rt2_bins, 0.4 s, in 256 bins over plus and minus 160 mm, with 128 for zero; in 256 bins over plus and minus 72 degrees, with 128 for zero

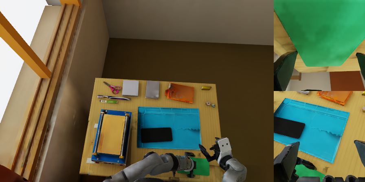R 233 -265 177, 70 36 -62, 41 -91 -7, 81. L 145 -234 13, 5 -51 -86, 100 -3 8, 81. Camera 48 44 1086, 41 3 -91, 7 -100 0

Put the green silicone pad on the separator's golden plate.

0 128 128 128 128 128 128 0 130 128 127 128 135 128 0
